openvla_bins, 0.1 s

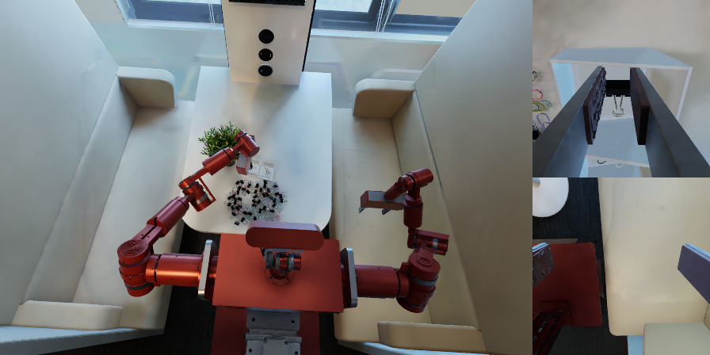R 456 144 1186, -2 41 91, 100 8 -2, 94. L -83 -56 1345, 5 34 94, 22 -92 32, 18. Camera 1201, 2 -45 -89

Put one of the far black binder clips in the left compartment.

128 128 128 128 128 128 255 128 129 129 128 128 127 85
